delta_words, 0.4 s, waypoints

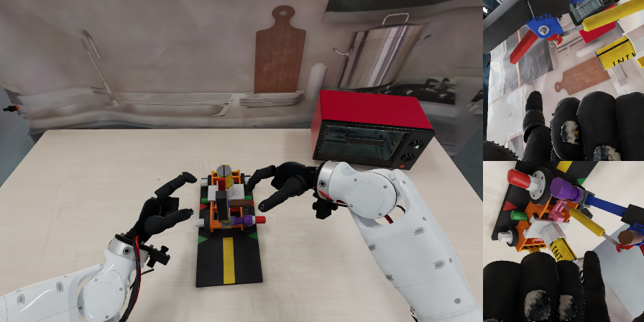R 36 494 338, -80 40 -44, 32 -34 -89, 58, tips -28 -116 198, -19 -198 197, -4 -127 90, 6 -125 86, 10 -127 69. L -110 458 315, 97 -25 2, -3 -1 100, 62, tips -49 119 192, -40 194 188, -11 134 94, -1 132 79, 10 126 67. Camera 699, -1 73 68, 100 2 0

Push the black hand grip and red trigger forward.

R tipaway 0 open 2t500500500i500500500m500500500l500500500 L left 15 up 2 tipaway 0 open 2t501501500i501499500m500500500
